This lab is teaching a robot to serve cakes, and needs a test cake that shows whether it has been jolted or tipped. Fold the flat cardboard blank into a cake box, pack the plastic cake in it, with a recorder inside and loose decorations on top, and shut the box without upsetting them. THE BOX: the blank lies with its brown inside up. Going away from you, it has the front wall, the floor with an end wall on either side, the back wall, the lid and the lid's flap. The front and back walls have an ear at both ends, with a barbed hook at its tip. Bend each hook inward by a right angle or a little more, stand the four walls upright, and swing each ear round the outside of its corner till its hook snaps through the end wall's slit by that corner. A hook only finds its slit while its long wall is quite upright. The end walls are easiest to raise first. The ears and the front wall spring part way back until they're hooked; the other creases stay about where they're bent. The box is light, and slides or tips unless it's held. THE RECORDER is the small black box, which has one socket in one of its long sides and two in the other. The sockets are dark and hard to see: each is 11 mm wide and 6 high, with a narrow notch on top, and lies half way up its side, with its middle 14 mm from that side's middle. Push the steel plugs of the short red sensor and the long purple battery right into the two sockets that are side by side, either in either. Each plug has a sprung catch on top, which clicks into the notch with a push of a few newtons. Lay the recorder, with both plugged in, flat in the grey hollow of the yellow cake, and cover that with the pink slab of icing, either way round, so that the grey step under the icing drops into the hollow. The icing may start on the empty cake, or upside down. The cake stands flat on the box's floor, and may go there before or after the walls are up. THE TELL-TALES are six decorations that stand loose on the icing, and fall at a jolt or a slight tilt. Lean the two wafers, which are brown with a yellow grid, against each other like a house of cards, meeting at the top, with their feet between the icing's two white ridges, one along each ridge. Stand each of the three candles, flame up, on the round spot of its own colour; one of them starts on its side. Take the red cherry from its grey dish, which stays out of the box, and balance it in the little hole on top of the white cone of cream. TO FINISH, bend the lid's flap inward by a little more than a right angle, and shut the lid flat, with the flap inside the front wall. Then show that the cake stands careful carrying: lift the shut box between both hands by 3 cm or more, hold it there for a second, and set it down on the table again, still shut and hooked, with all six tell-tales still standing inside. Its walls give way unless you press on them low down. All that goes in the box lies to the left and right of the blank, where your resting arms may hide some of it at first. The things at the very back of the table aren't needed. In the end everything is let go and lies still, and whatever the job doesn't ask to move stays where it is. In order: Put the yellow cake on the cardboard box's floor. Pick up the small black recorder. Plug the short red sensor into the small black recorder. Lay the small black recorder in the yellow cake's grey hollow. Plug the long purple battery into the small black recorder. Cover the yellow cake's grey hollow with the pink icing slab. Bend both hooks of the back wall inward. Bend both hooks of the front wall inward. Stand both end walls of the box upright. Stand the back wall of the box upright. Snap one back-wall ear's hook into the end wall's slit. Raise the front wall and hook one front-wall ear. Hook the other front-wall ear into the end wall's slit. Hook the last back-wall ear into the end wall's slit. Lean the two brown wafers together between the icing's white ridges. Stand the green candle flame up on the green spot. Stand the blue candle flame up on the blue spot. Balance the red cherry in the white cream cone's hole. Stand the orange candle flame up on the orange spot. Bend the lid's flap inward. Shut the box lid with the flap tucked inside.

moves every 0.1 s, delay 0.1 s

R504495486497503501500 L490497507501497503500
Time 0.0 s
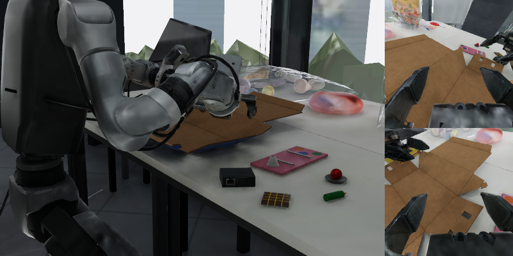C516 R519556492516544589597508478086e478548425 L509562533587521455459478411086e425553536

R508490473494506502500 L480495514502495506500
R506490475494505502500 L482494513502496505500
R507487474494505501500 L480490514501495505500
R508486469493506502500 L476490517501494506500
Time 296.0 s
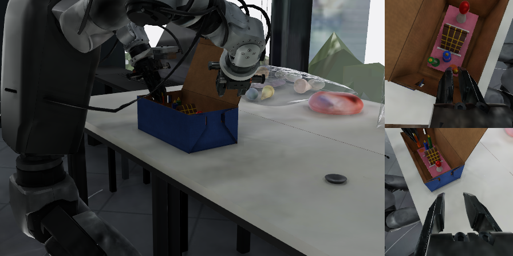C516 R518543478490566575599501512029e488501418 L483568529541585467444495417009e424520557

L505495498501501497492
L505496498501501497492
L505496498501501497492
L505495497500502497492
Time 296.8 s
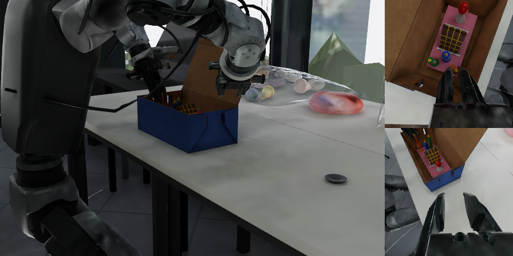C516 R518543478490566575599501512029e488501418 L483567529540585467444495417009e424520557

L505496498501501497492
L504496497
L504496497
L504495497
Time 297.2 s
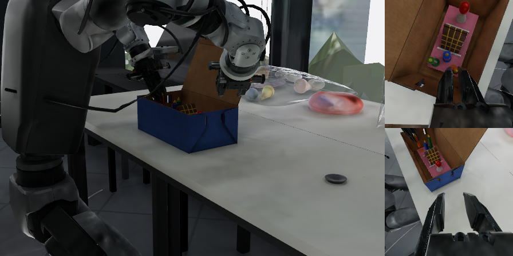C516 R518543478490566575599501512029e488501418 L483568529541585468444495417009e424520557

L504495497
L504495497
L505495497
L504496497
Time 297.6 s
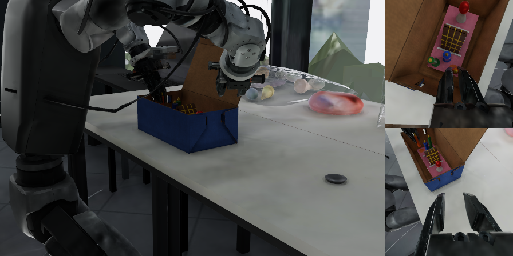C516 R518543478490566575599501512029e488501418 L483568529541585468444496417009e424520557

L504496497
L505495497
L505495497500502498492
L505495497
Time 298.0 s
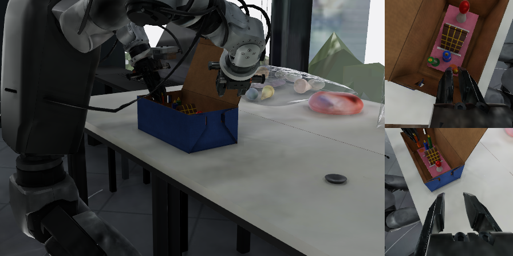C516 R518543478490566575599501512029e488501418 L483568529541585468444496417009e424520557

L505495498500502498492
L504496497
L505496497501501497492
L505496498501501497492
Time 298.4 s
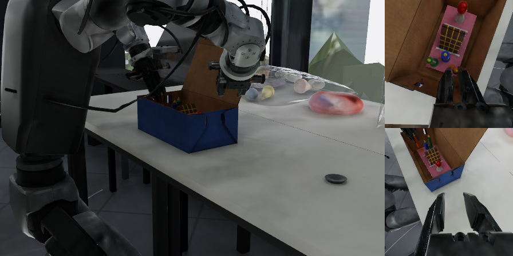C516 R518543478490566575599501512029e488501418 L483567529540585467444495417009e425519557

L505496498501501497492
L505496497500502497492
L505496497500502497492
L505495497500502497492
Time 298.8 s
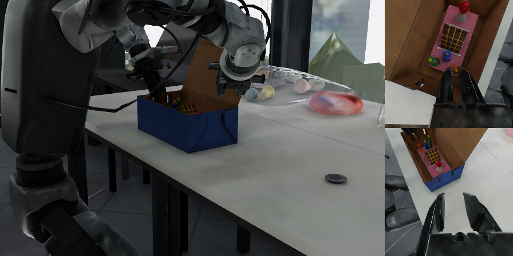C516 R518543478490566575599501512029e488501418 L483568529541585468444495417009e424520557

L505495498
L505496498
L505496498
L505496499
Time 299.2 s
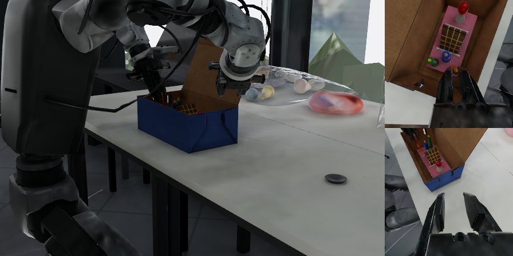C516 R518543478490566575599501512029e488501418 L483567529541585467444495417009e424520557

L505496498
L505496498
L505496498
L505496498
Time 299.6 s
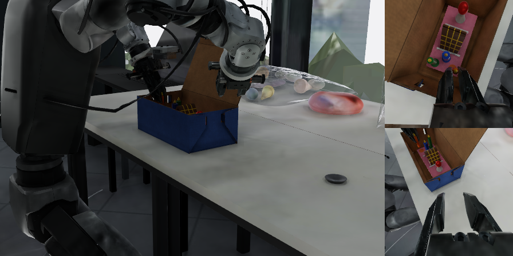C516 R518543478490566575599501512029e488501418 L483567529541585467444495417009e424520557

L505496498
L504496499
L504496498
L504496498
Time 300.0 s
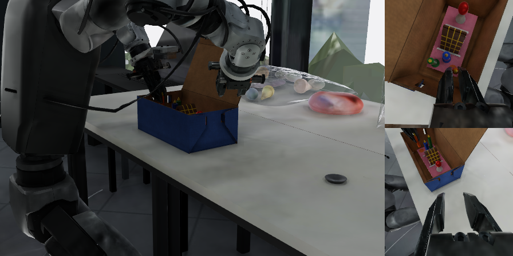C516 R518543478490566575599501512029e488501418 L483567529541585467444495417009e424520557

L504496499
L504496498
L504496499
L504496499
L504496499
L503501499
L503505499
L502507499
L502507499
L502506499
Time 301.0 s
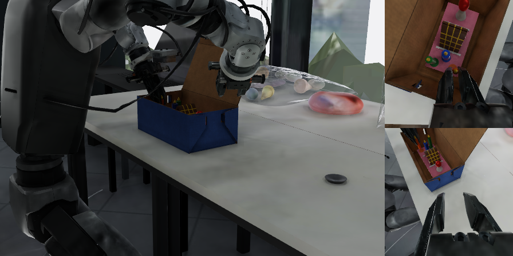C516 R518543478490566575599501512029e488501418 L483570529541585467444495417009e424521557

L503505499
L504506499
L504504499
L503503498
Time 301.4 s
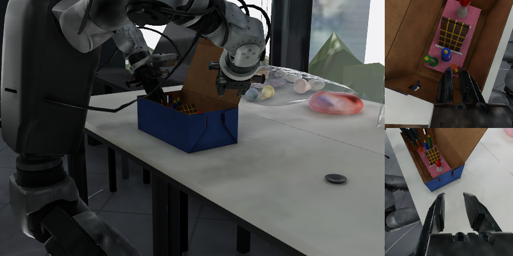C516 R518543478490566575599501512029e488501418 L483572529542584467443496418009e423522557

L501502498
L500502498
L500502498
L500502498
L500502499
L500503499
L500502499
L500502499501500501514
L500503499501500501509
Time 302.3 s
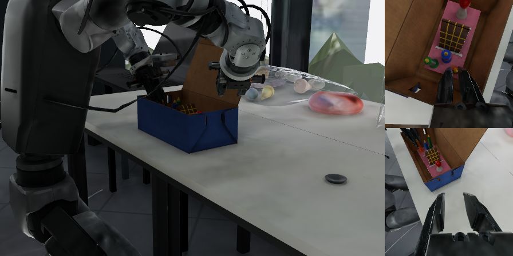C516 R518543478490566575599501512029e488501418 L483572529543584467443497418010e423522557

L500502499500500501506
L502499497
L502498497
L502498497
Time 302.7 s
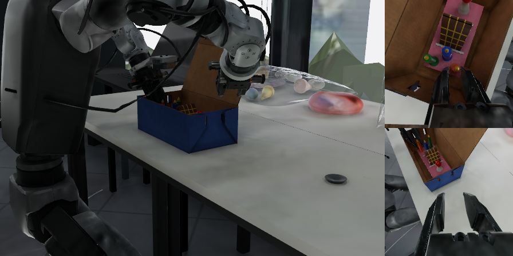C516 R518543478490566575599501512029e488501418 L483573529541585468444496417018e424522557

L502498497
L502498497
L502498497
L502498498
L502498499
L502498499
L502499499
L502498500
L501498500
L501499500
L502499500
L501498500
L501498500
L501499501
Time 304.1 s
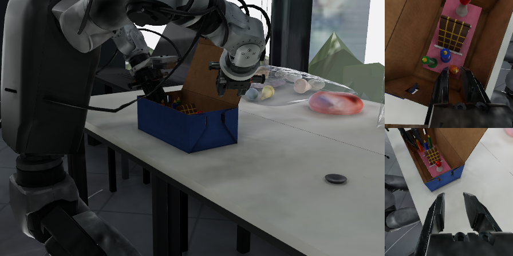C516 R518543478490566575599501512029e488501418 L483573529542585467443496418018e424522557

L501498501
L501498501
L502499501
L502499501
L502498501
L501498500
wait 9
R495504512503493501500 L499495501
R490508524507486502500 L498490502
R489511531509482502500 L497485501
R491510530509482501500 L496484500
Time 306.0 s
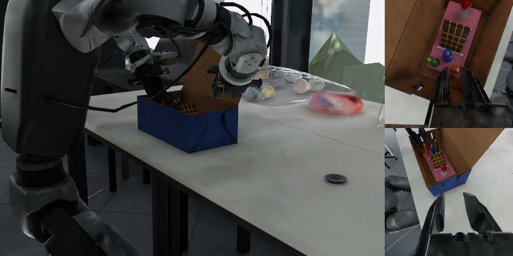C516 R516546483480561577597504523029e491507419 L483570530543585468443497418018e423521557

R491510531509482500500 L495476501
R490511530509482500500 L493468503
R492513523506486500500 L497463503499499499500
R495514516505490499500 L501464502498497499500
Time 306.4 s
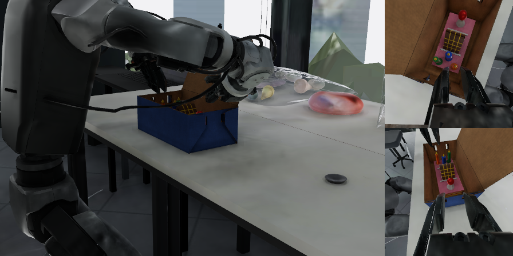C516 R512550494461551577590502544029e498519426 L482560531543585469443498418018e423516558

R498511508502494499500 L511466501497495498495
R499507504501497499500 L519468503496493498495
R499504501 L524470505496492497500
R498501502 L516482504497493499500
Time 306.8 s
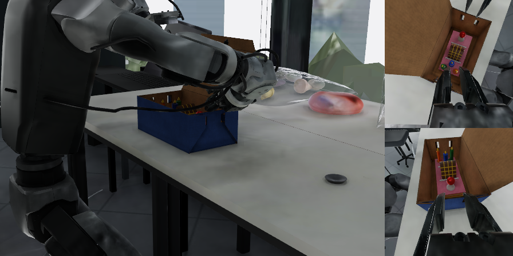C516 R512554496458550575588502548029e499524429 L487547531548582469446499416014e426510557

R497501502500499500500 L517482505497494499500
R497502501 L521478505497494499500
R497503501499499500500 L527472506498494498500
R497503501 L518484507499494500500e511484495
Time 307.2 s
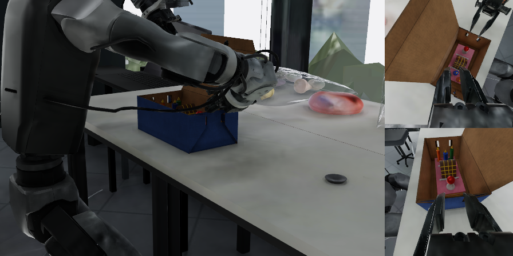C516 R512555496458550575588501548029e499524429 L495538531553579469451499413014e432507556

R497504500 L520485508499494500494e511483494
R496505500498499501500 L524482506497494499494
R497506499 L531477505497494498500
R497506499497499501500 L522486509499494498500
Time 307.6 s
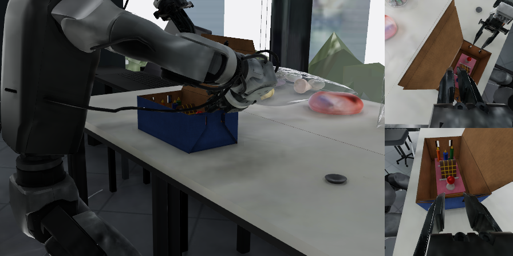C516 R512555496458550576587501548029e499524429 L502530532556577471455498411006e438501553

R496507499497499501500 L523487510499493498500
R496508499497499501500 L528484509499493498500
R496510498497499502500 L536479510499492497500
R496510498496499502500 L524487512500493498500
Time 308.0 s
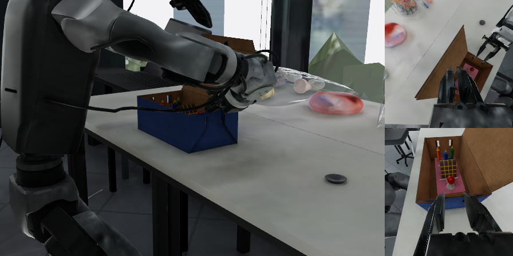C516 R512555496458550575587500549029e499524429 L512524533560575472460498408006e445497549

R496509498496500502500 L526498514499491497494
R496509498496500502500 L533503512498490495494
R496509498496500502500 L537503510498490494500
R497509497496500502500 L527514511499491496500
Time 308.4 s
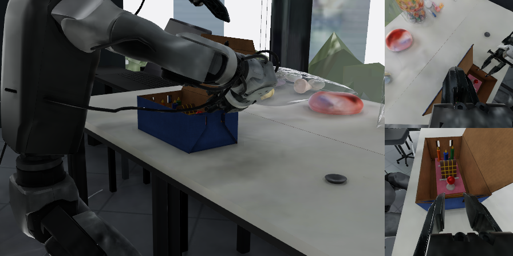C516 R512555496457550575587500549029e499524430 L522522534565571475468496405000e451496545

R496509497496500502500 L518525512500492497500
R496509497496500502500 L510529507501495498500
R496509497496500502500 L507526503501498498500
R497509497496500502500 L505522498
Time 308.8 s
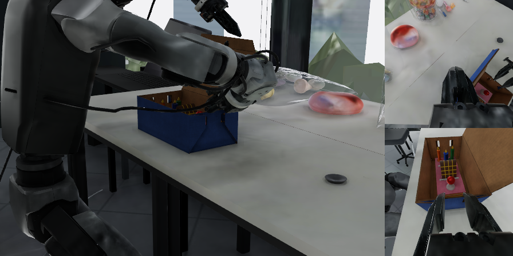C516 R512555496457550575587500549029e499524430 L528532539569570481477496403000e454502544

R497509497496500502500 L504521499
R497509497496500502500 L502518498
R496509497496500502500 L500515497
R496509498496500502500 L495511494500502501500
